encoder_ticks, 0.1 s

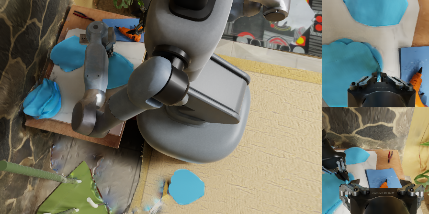R joints -111 80 30 123 7 -14 -2, 300 -199 467, 81 13 -57, 14 -99 -3, 103. L joints 19 -70 48 -93 -132 5 -72, 345 -67 387, 5 -22 -98, 25 -94 22, 9. Camera -81 477 1690, 9 -26 -96, -95 -31 0
783,2954,2388,3445,2132,1884,2026,103,2266,1256,2596,989,546,2102,1234,9

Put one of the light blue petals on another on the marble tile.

783,2954,2388,3445,2132,1884,2026,103,2259,1240,2605,1009,545,2098,1226,0
